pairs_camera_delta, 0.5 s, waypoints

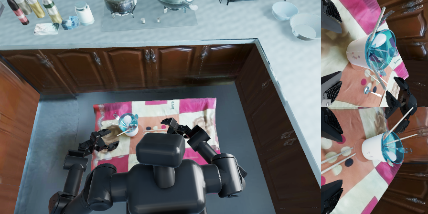R -23 147 1337, -78 -3 63, 39 -81 44, 82. L -299 194 1319, 66 -26 71, 65 66 -37, 82. Camera 1336, -2 -47 -88

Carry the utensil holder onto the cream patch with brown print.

R: position x=-117 y=-8 z=+30 rotation rx=+0.7 ry=-10.7 rz=-17.5 | L: position x=+14 y=-31 z=+38 rotation rx=+1.3 ry=+9.0 rz=+14.5
